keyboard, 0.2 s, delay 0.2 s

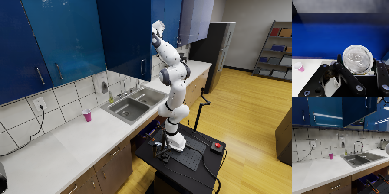R -105 234 1395, -69 55 48, 57 1 82, 58. Camera 977, 0 51 86, 100 0 0

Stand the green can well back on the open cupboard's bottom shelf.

> a17 f2 w12 x40
